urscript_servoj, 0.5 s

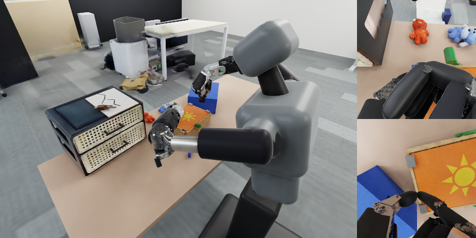R joints -103 -68 92 -86 2 -29 34, 394 -202 143, 0 0 -100, 26 97 0, 0, tips 24 39 154, 9 47 146, -2 34 79, -16 33 80, -26 24 71. L joints -85 31 -73 -77 -69 -6 -25, 480 12 94, 74 -4 -67, -6 -100 0, 13, tips -24 32 158, -10 53 146, 2 34 81, 17 33 81, 27 23 72. Camera -56 613 679, 49 -64 -59, -80 -61 0
servoj([-1.7980, -1.1809, 1.5998, -1.5046, 0.0291, -0.5039, 0.5932]) # right
rq_move(254) # right
set_thumb([0.024, 0.039, 0.154]) # right
set_index([0.009, 0.047, 0.146]) # right
set_middle([-0.002, 0.034, 0.079]) # right
set_ring([-0.016, 0.033, 0.080]) # right
set_little([-0.026, 0.024, 0.071]) # right
servoj([-1.4874, 0.5478, -1.2694, -1.3432, -1.1960, -0.0966, -0.4371]) # left
rq_move(223) # left
set_thumb([-0.024, 0.032, 0.158]) # left
set_index([-0.010, 0.053, 0.146]) # left
set_middle([0.002, 0.034, 0.081]) # left
set_ring([0.017, 0.033, 0.081]) # left
set_little([0.027, 0.023, 0.072]) # left

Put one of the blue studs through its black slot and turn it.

rq_move(255) # right
set_index([0.009, 0.047, 0.145]) # right
servoj([-1.4825, 0.5346, -1.2680, -1.3445, -1.1897, -0.0640, -0.4878]) # left
rq_move(255) # left
